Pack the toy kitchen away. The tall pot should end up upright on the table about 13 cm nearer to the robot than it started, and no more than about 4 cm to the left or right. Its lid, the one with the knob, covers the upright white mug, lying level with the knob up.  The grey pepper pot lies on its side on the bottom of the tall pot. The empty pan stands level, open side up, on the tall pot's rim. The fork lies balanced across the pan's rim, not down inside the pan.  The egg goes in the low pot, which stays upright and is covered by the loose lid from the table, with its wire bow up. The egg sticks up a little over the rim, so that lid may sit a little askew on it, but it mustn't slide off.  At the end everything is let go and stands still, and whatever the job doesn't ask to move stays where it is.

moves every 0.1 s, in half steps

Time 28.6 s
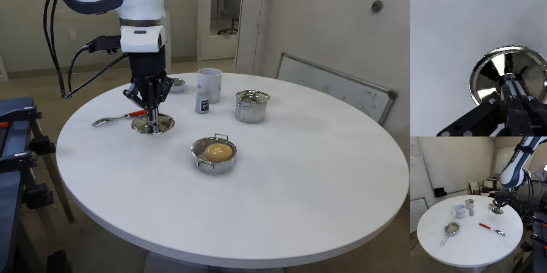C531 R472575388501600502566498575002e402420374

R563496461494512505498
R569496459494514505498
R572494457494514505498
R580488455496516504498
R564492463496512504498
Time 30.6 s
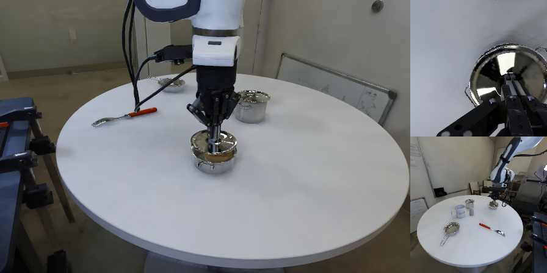C531 R506576371502600500578499562002e418433373

R503514501500504504498
R501510502
R503508501
R501506502
R500506500
R500506500
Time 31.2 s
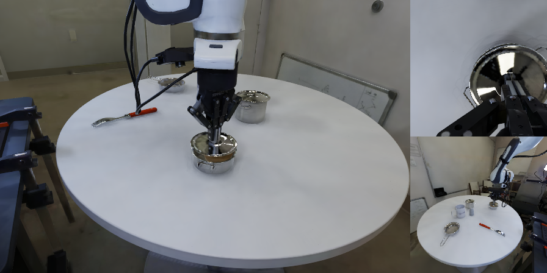C531 R506577371501600500579499562002e419433373

R500506500
hold
hold
hold
hold
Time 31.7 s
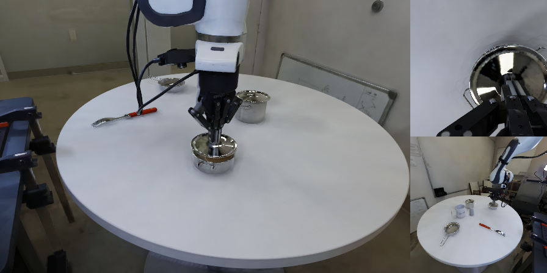C531 R506578371500600500579500561002e420434373

hold
hold
R499498498500500500528
R499498498500500500528
R499498498500500500525
R498498501500500500516
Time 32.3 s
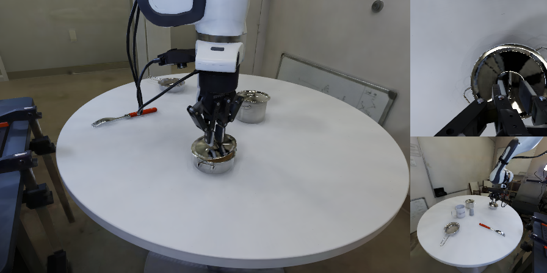C531 R506578371500600500579500561026e419434373

R489478501501500502508
R479458502501502502500
R486424507501504502500
R492396511501506502500
R514384540498508501500
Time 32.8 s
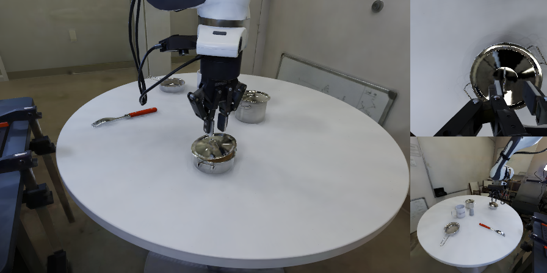C531 R507570372499600501581500559030e417431372

R535382570498510501500
R547420588497510499522
R550460591495510498522
R550494582493508499519
R538512553491504500511
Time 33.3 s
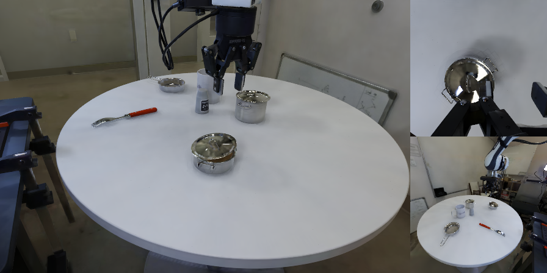C531 R514556388499600503585499553051e413429375

R540516554491504500500
R544512561493504499500
R547504575495506498500
R550500587495506498500
R550498591496506500500
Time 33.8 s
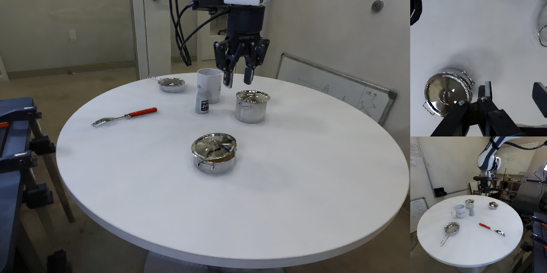C531 R521556401499600502587500550052e417435380

R550500591496506500500
R554504589497506499500
R557506590496506497500
R558510592496506497500
R544510570
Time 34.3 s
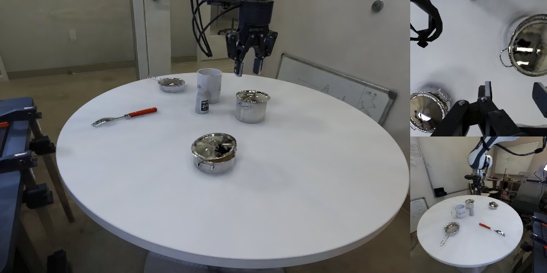C531 R529554416500600501589500546052e421444386

R540530567496504500500
R539546563
R540554565497504499500
R535550556
R528552542
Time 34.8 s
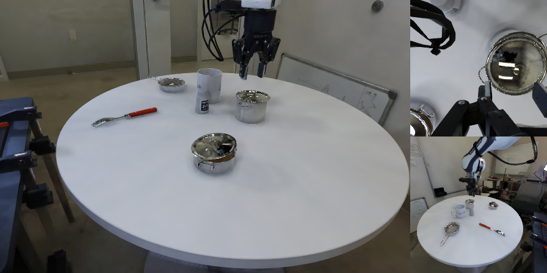C531 R533561426500600499590501544052e426455390

R521548528
R517544521
R513538518
R510532520
R508528521
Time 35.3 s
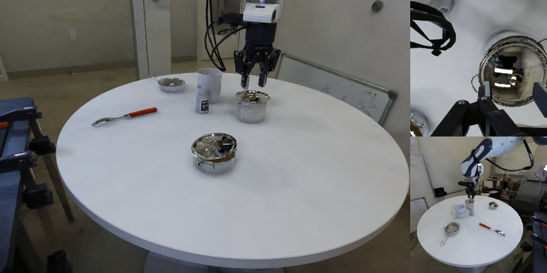C531 R535568427499600498590501543052e428462391

R507526519
R507524519
R506526517
R506522517
R506518517
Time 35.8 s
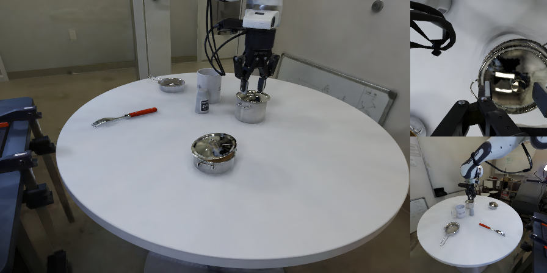C531 R535571427499600498590502543052e429464391

R508512516
R508508516
R508508516
R507506514
R507506510
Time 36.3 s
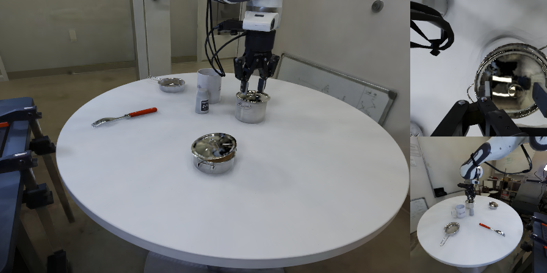C531 R536572429499600499590501543052e429465391

R504504504
hold
hold
hold
hold
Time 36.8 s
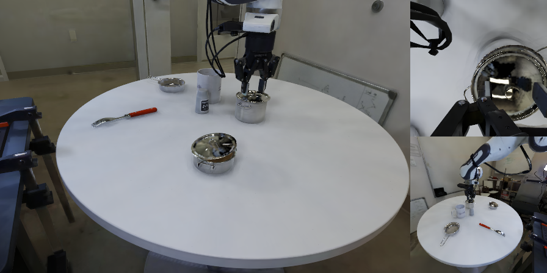C531 R536572429500600500590500543052e429466392

R499500498500500500460
R499500498500500500460
R499500498500500500460
R499500498500500500460
R499500498500500500469
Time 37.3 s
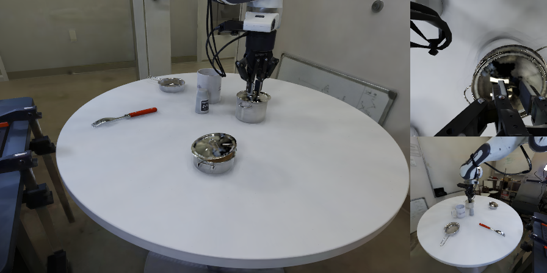C531 R537572430500600500590500543019e429465392

R496502497499500503479
R484484495500504504483
R472466494498506505483
R457440508498514505483
R443414524498522505490
R427410546498526505490
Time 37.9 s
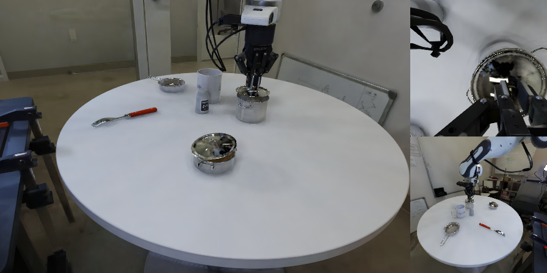C531 R535567432500600501592499538017e428462392

R417418558499526503490
R412434560498526501490
R411454558496524502490
R412466556496524502490
R416472556496524502490
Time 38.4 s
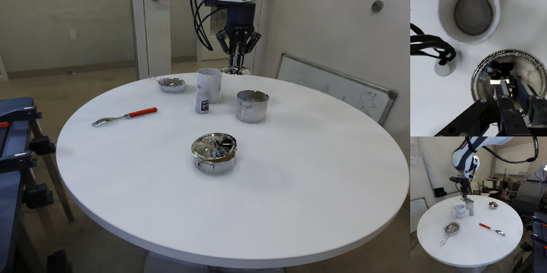C531 R523558447500600501597500526017e420454397

R438478533498518501490
R441484534498518501490
R440488537497518499490
R438492542497520499490
R446492539497516499490
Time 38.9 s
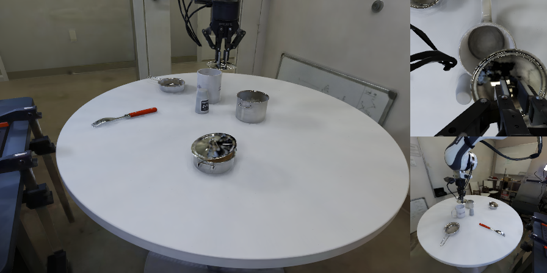C531 R513558457499600501598501517017e415452401

R453500531497514499490
R463506521499512498490
R472510512499510498490
R478512509499510498490
R479512508499508498490
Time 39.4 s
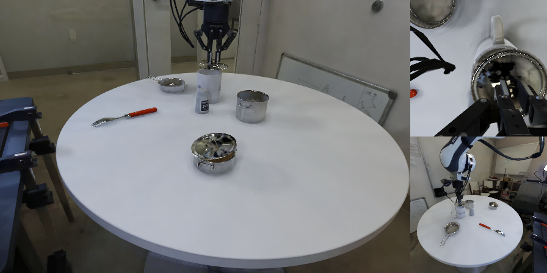C531 R508560461499600500599501513017e412452403

R482510509499508498490
R486512507499506498490
R489514505499506498490
R492516502
R492516502
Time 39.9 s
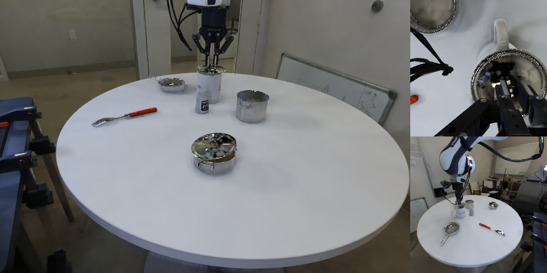C531 R506563462499600500599501512017e412453404

R492510502
R493504504
R493498504
R493498504
R493498504
R493498504
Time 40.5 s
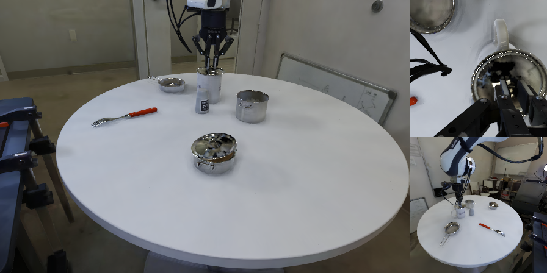C531 R506564463499600500599501511017e412453405

R492498502
R493498499
R494498496
R495498494
R496498493
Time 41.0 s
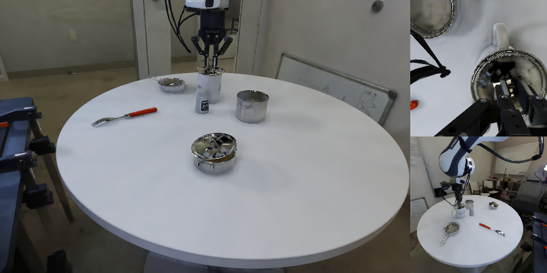C531 R506564464500600500600500510017e412453405

R496498493
R496498493
R497498495
R500498496
R502498499
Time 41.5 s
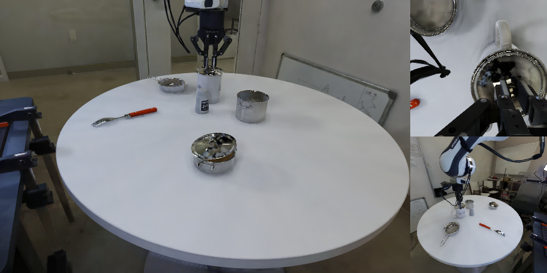C531 R505564462500600500600500509017e411452405

hold
hold
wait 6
R501498502500500500526
R501498502500500500525
R501498502500500500525
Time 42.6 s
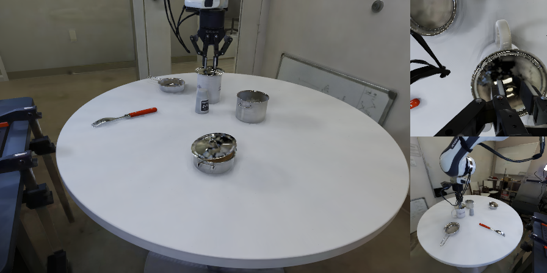C531 R505564462500600500600500509029e411452405

R501498502500500500517
R494480496499500503508
R487462493
R488452490509502500500
R491450487519504497500
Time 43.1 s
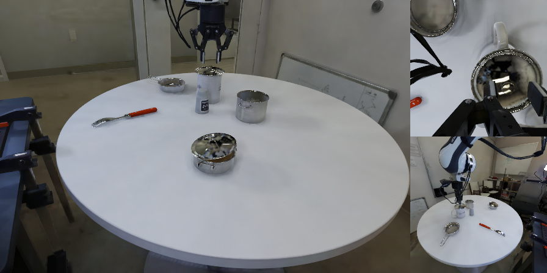C531 R506560463500600502600499509042e411449403

R486464473531506495500
R482480464543508496500
R477498454550508497500
R474508448553508498500
R474512444553508498528
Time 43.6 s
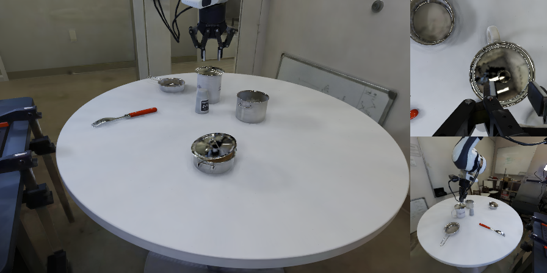C531 R506557458504596528600495503043e410439395

R474514444552508496528
R477516445552508496525
R478518444552508496517
R479520441550508497508
R482522437550508497500
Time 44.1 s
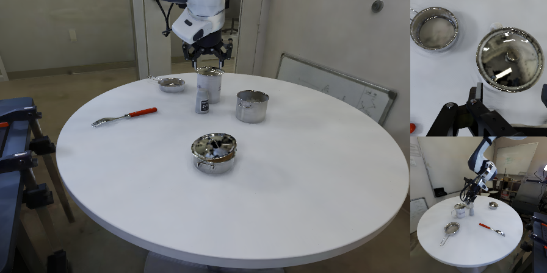C531 R504562449507581558600494497070e417435380

R484524437550510497500
R480524438551508499500
R481526440551506499500
R485530443551506499500
R490526462538506501500
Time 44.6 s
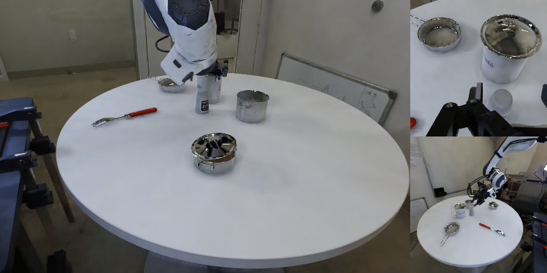C531 R501566437510559580599495491070e424436367

R491528469534506501500
R493524477532504502500
R492522479530504503500
R495520480525504501500
R497520481521506503500
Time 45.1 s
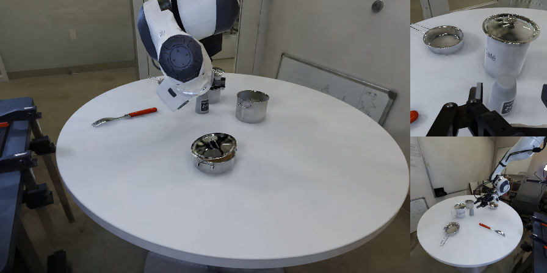C531 R499570432511545589599497490070e429441360

R499516485519506502500
R498514487519506502500
R500514487519504502500
R501514488516504501500
R503514487516504501500
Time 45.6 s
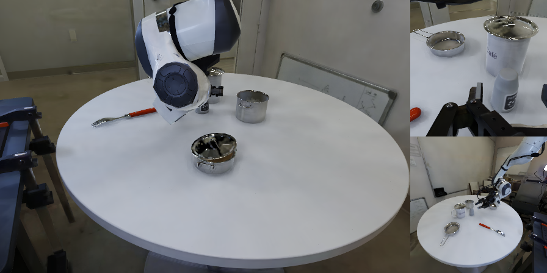C531 R498571429511536592599499489070e432444356

R503514487514506502500
R504512491512504501500
R506510495510504502500
R508508498507504501500
R510508502505504502500
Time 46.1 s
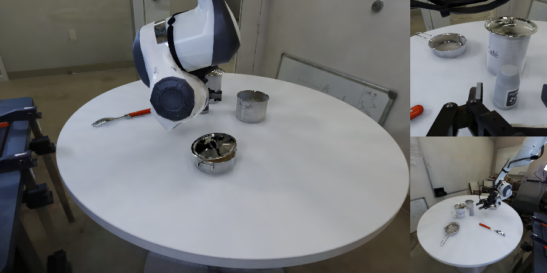C531 R497572428511533594599499489070e433446354

R510508502504504500500
R510508502504504500500
R511508499
R508506498
R506504499
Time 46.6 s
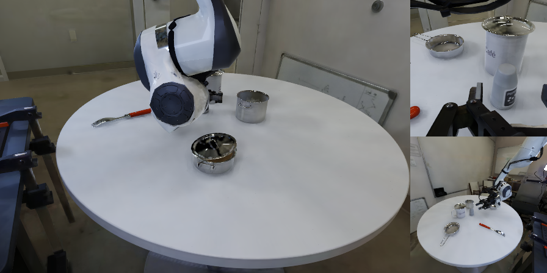C531 R498573428512531594599500487070e434448354

hold
hold
hold
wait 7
R506516513
R514532524498500501500
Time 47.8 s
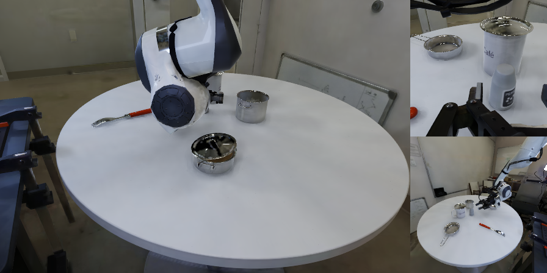C531 R499573428513530594599500487070e434449354

R516546541
R516558555
R515562560
R514562558
R514554549
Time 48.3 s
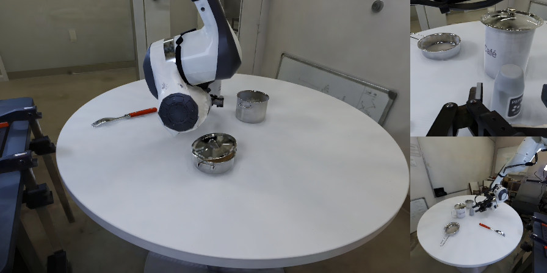C531 R500579437512530595599500487070e437455357

R515548539
R508528521
R499512507
R498504501
R499504498
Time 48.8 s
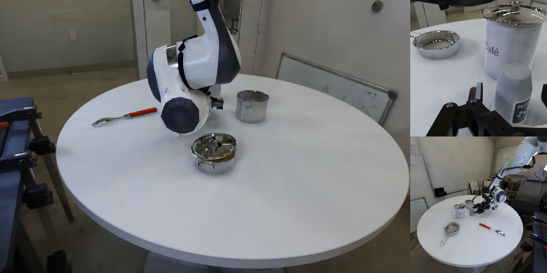C531 R500582441512529595599500487070e438458359

R499504498
R497504499
R497504499496502500460
R497504499496502500460
R497504499496500500460
R496502497498500501460
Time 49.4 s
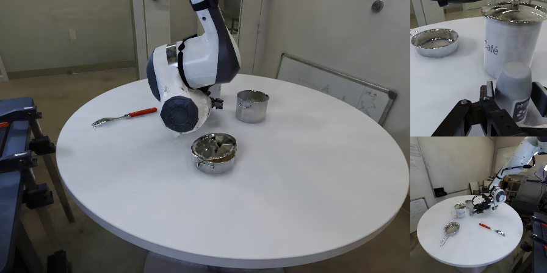C531 R500583441513530594599500487044e438458359

R496500497498500501460
R496498497498500501460
R490488494491500500461
R484478490483500502461
R487462491471500501490
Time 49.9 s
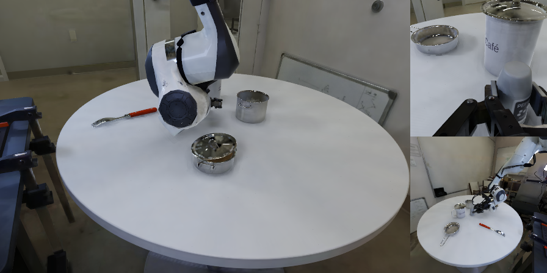C531 R500582440513535593599499486039e437455360

R490446494465498502490
R499432498457498504490
R503426496451496505490
R517430498446496505490
R532436497446496505490
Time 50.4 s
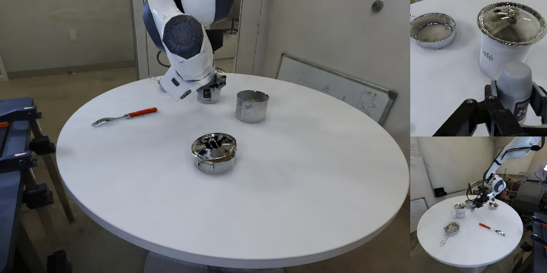C531 R502572439513560579599494488039e427441367

R538448495446496505490
R540458491447496506490
R546468488447496506490
R552476487447496506490
R561480487445498506490
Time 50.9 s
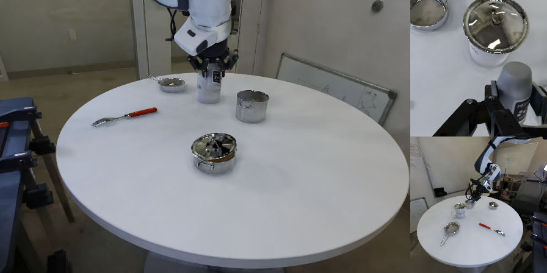C531 R509563437509583555600493495039e418435376

R567484486445498506490
R572488488445498506490
R577496488444496508490
R585508482442496509490
R590518479439496508490
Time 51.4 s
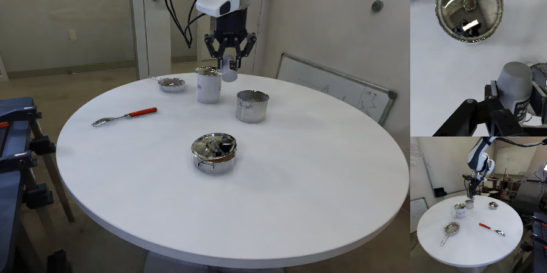C531 R519557435506597525600494499039e416438386

R595528479437496509490
R591536481439496508490
R574536487452498506490
R563544491459498503490
R551546490463498503490
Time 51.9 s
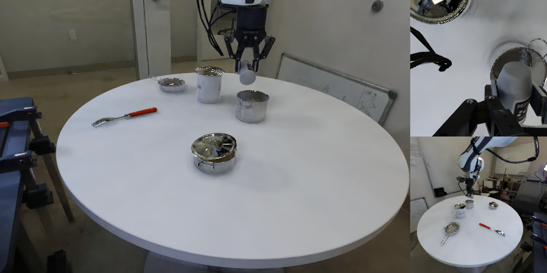C531 R530559432502600500600498503039e422454394

R541544488468498503490
R537540488472498503490
R530534489477500503490
R525530487480500501490
R521530487483500502490
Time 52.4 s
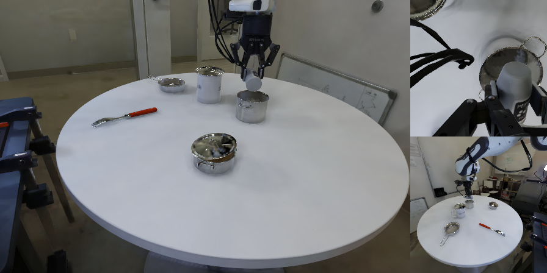C531 R535564432501600491600499505039e426465396

R513530487485502501490
R512530487486502503490
R509524487487502502490
R506518486487502502490
R504514487489502501490
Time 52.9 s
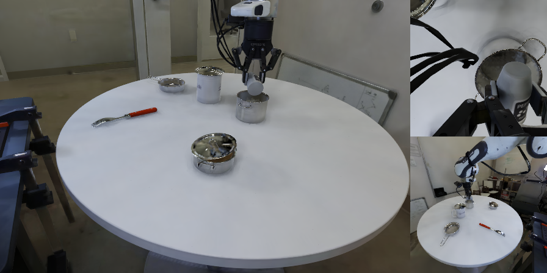C531 R536567432501599489600499505039e428469396

R504510487489502501490
R503510487489500501490
R502510486489500501490
R504510489492500502490
R505504497
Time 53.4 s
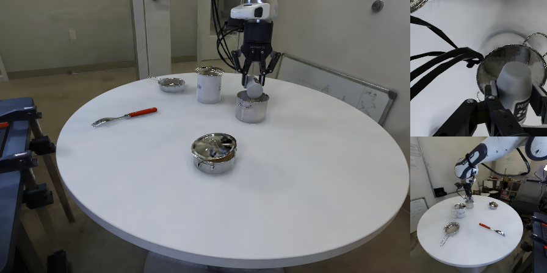C531 R536569430500599485600501504039e428471396

R507498501
R506496504
R504494503
R499496503
hold
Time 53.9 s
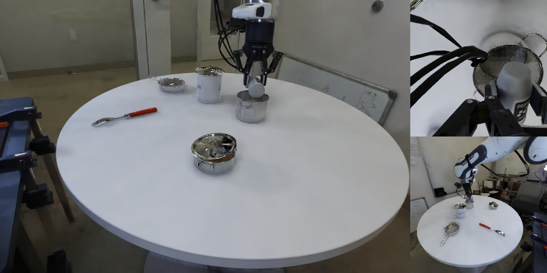C531 R537568431500599484600500504039e429473395

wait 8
R506514504499500498490
R514526506500500496490
R515538508
R516548510
R519552511502498495490
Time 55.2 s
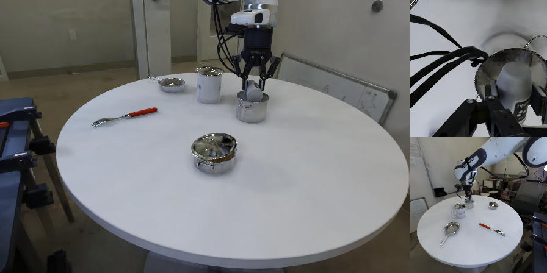C531 R536573430500599483600501504039e429476396

R521554510504498494490
R522554512504498494490
R522554512504500494490
R520546512506500495490
R521540514506500495490
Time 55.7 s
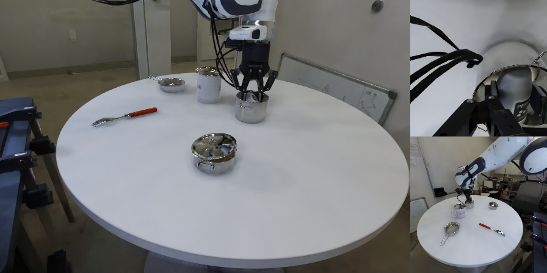C531 R536582430500598482600501505039e430481396

R512522510505500497490
R504506507504502500490
R505498509
R505498509
R506498508506500499514
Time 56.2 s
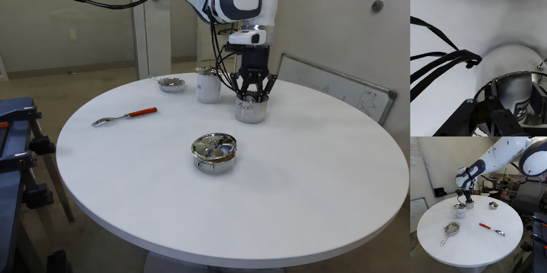C531 R536584430500598482600501504039e430483395

R506498508506500499508
R505498509506500499508
R505498511
R496478506505502502500
R489458501
